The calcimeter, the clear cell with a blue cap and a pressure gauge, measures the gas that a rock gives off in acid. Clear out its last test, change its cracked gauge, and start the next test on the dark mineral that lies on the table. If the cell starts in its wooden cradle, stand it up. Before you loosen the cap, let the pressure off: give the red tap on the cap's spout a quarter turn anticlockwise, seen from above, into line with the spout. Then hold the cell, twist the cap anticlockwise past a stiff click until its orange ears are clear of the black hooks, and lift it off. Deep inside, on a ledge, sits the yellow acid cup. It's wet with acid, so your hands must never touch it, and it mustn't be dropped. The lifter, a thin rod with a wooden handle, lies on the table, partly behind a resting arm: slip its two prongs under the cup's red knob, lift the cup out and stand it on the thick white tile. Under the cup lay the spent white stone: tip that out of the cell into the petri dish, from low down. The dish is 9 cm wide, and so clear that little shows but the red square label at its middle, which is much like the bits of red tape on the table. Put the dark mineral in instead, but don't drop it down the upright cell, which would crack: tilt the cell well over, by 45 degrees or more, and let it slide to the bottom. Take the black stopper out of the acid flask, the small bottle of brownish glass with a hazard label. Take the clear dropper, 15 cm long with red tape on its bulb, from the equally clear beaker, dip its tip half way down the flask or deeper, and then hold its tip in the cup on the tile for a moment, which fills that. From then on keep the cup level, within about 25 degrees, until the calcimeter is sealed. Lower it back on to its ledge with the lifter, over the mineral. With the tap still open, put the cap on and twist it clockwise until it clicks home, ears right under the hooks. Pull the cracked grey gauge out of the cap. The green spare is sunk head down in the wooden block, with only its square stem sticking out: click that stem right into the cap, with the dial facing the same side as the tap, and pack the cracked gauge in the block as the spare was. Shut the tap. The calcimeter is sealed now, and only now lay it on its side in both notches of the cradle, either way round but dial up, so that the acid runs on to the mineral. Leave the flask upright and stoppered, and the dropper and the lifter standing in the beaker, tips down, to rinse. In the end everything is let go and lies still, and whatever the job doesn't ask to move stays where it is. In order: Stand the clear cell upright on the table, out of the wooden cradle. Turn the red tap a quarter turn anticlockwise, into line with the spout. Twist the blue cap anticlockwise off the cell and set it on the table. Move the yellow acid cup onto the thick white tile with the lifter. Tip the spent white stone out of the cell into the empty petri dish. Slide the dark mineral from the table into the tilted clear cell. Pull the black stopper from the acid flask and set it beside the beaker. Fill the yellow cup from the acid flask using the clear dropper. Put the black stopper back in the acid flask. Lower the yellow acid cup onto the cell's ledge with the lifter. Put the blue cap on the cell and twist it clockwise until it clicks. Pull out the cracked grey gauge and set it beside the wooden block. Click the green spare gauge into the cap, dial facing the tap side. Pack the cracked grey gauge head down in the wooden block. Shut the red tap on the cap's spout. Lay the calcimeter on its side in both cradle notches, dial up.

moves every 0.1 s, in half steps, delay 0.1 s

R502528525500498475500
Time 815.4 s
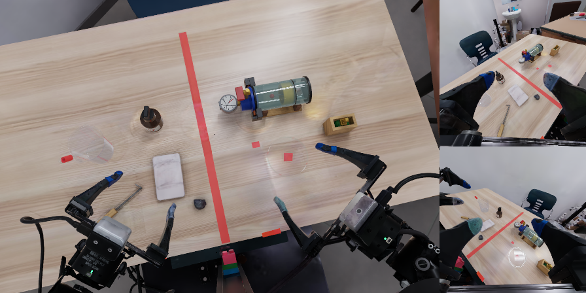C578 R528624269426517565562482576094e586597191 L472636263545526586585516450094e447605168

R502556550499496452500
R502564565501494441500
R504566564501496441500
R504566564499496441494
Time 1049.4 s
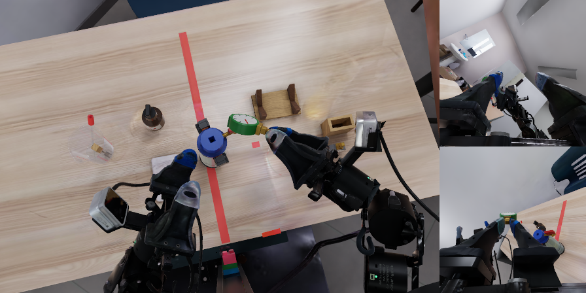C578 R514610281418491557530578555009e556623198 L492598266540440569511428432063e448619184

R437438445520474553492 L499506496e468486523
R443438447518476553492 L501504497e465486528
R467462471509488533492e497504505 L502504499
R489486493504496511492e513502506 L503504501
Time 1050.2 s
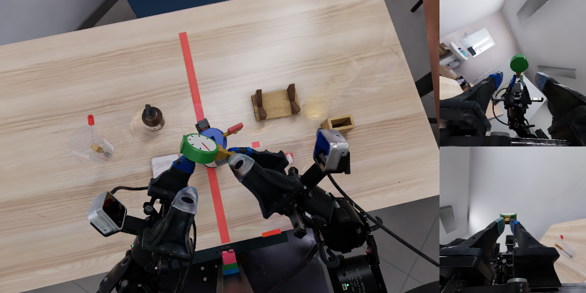C578 R502597270421454540492573567009e556622197 L492599265540440569510427432063e440616188

hold
L506488513
L513474525
L518464528504504501500
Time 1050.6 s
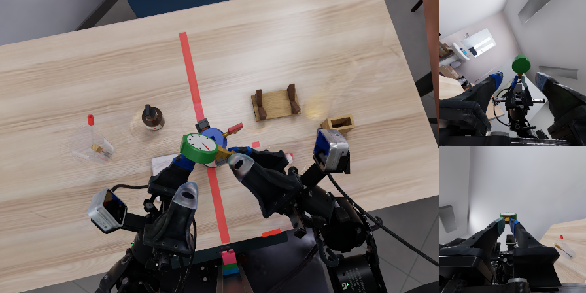C578 R502597270421454540492573568009e556622197 L492599267540442571511427433063e440616190

L520462527506504498500e496510544
L512476517e493504530
L507486502
L501496497499502498460
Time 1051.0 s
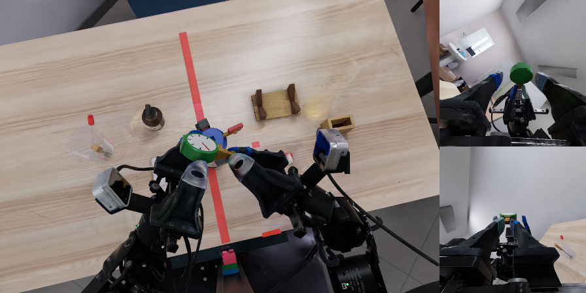C578 R502597270421454540492573568009e556622197 L495594272541440569511428431063e439618196

L501496497499502498460
L501496497500502500460
L500498500500500500460
L500498500500500500460
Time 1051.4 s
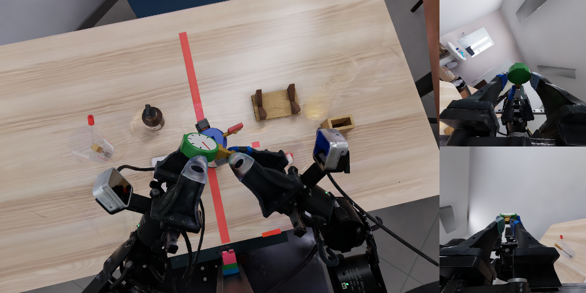C578 R502597270421454540492574567009e556622197 L495594272541440568510428431042e439618196

L500500500500500500460
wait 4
R499500498500500500524
R499500498500500500524
R500502500498500501518
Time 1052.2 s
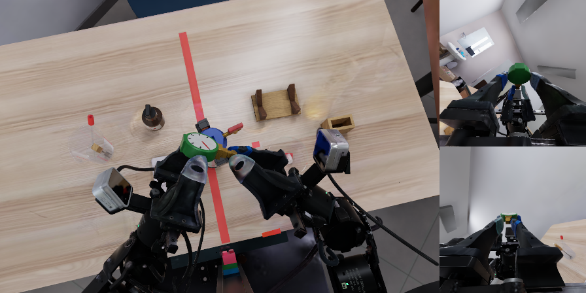C578 R502597270421453540491573568021e556622197 L495594272541440569510428431042e439618196

hold
hold
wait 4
R518502504487510498500
R537502509473518496500
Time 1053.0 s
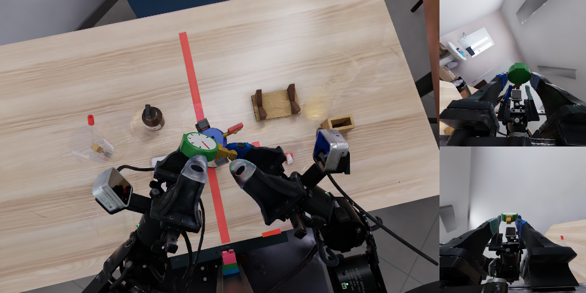C578 R502597270421456542493575565031e557621195 L495594272541440569510428431042e439618196

R545514508475526483506e535460455
R540528508482528472506e542458461
R527552504492524458514 L503524509507504521490
R518562504498522450512 L505548522513508544490e472482535
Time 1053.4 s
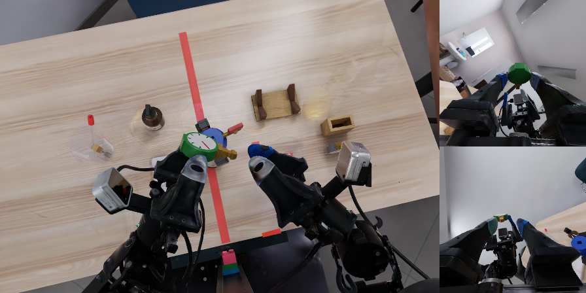C578 R509602271424473560514583554038e561615188 L495594272543440568510429431042e439618197

R515570508501522447520e506478481 L502564531514508556490e466478545
R516572510504522448515e510482486 L504562530516508556490
R506586506513514449519 L505564528516508556490
R505600509517508450512 L503564528516508556490
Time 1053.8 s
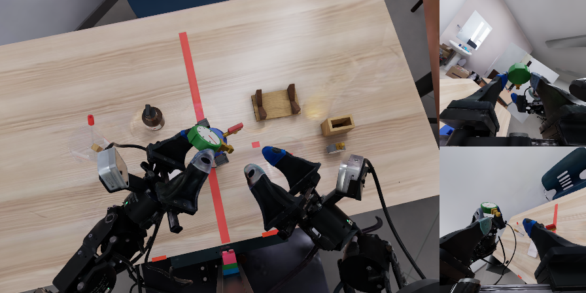C578 R512617273429500571551568552063e562611185 L497605277566453559530445422042e434615204

R500614513523498454511e516524530 L502564531516508554490e484482546
R497614516529492461505e538534551 L502562531516508554490e485480549
R494624513532482464508 L502562531516508556490
R492626513534476470506 L500562532516506554490
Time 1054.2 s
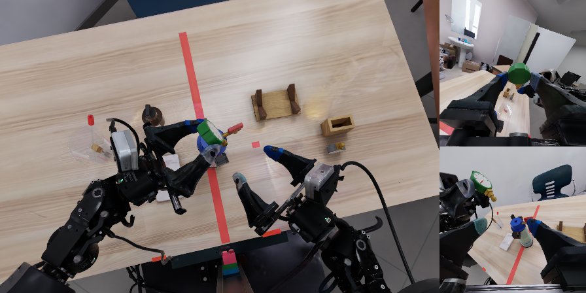C578 R512638276429507570567537564076e564616191 L498618282584476549541469415042e432612212

R490626516535474472508 L500564532516506554490
R490628516535474472505e522540611 L504562530515508552490e495480548
R482610521523482480505e501534605 L502560525510506537490e497482543
R475598525513488483500 L499558515508502523490
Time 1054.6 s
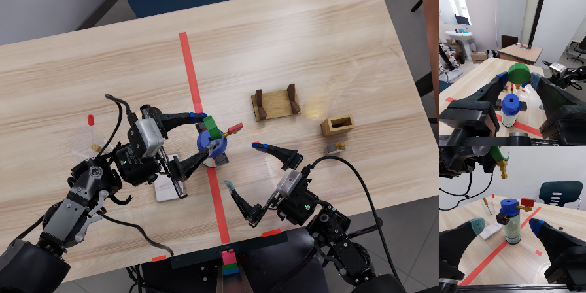C578 R508661279419504559559506581085e566624208 L499631287590504543544494410042e432610219

R480554517506496492500 L500538506503500509490
R493522504 L501512502
hold
hold
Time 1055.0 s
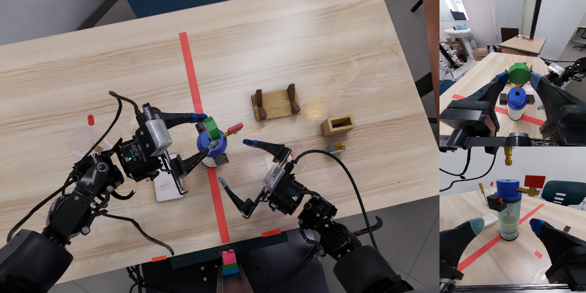C578 R505670282417506556556499583087e563628219 L498638288590510543543500410042e433610222

hold
R487504511 L502504499
R473504520 L502510499
R476500516 L500510500
R477502514499498503494 L499512498499502503490e497492511
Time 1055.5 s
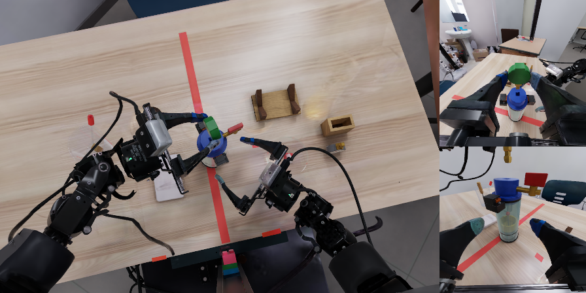C578 R503670284418506556557499582087e561628220 L499638288590509543543500410042e433610222

R480506515498500501494 L499510498e496490512
R476502516 L498510501
R484500508 L497504503
R487504506 L498504501
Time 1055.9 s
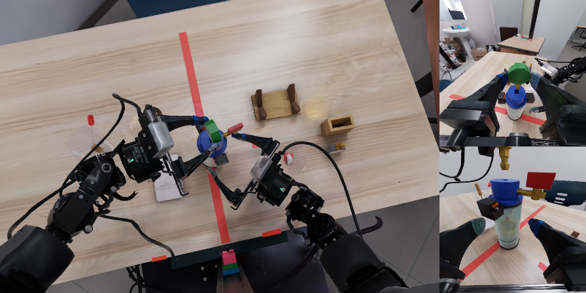C578 R499671286418505557557500582082e558629223 L499640288590510542542500409042e433610223

R488504508 L500504500
R484500509 L500506500501502502490
R486502509 L500506500
R486504509 L500504500
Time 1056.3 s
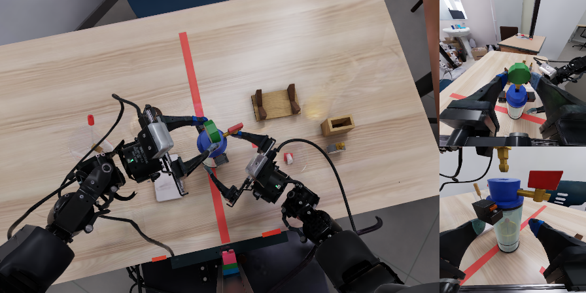C578 R497671288418506557557500582082e556629225 L499641288590511542542500409042e433610223

R488502508 L500502500
R491500505500500500460
R494500502500500500460
R498500501500498500460
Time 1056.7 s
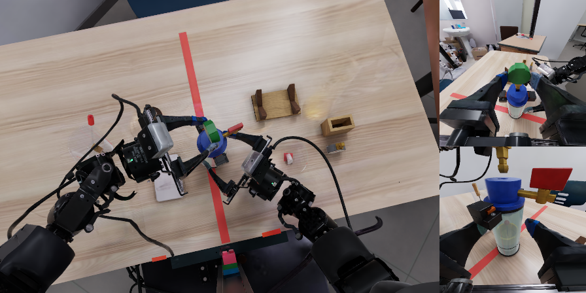C578 R496672289418506556557500582060e555629226 L498642288590511542542500409042e433610224

R498500501500500500460
R499500503500500500460
R498500501500500500460
hold
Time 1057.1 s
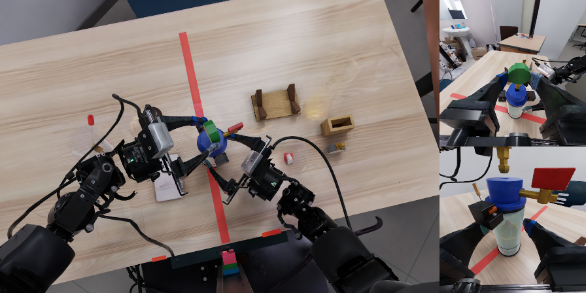C578 R495672289418506556556500583060e555629226 L498642288590511542542500409042e433610224

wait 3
L500502500
L500506500501502502490
L500508500
L501508502
L501510502
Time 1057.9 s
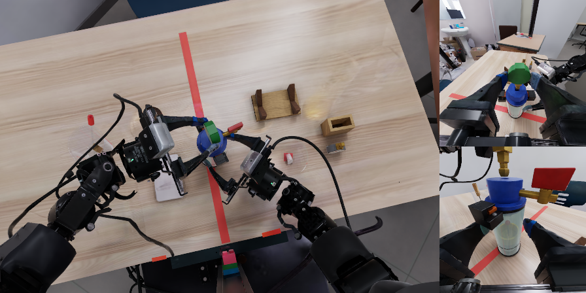C578 R495672289418506556557500582060e555629226 L499643288591512541541501409042e434610224

L500512500
L498508501
L499506498
L501504497
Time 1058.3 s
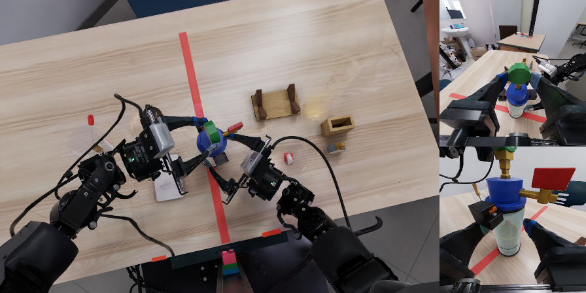C578 R495672289418506556557500582060e555629226 L498644288591512541541501409042e434611225

hold
L502508499
L502514499
L502520499
L501524497
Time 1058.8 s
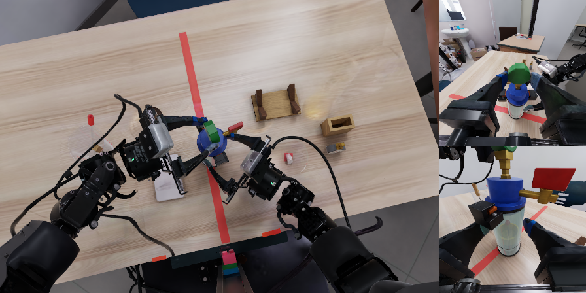C578 R495672289418506557557500582060e555629226 L498644288591509541541501409042e435611225

L501524496497500505490
L499530496496500508490
L499534496496500508490
L499534496497500509490
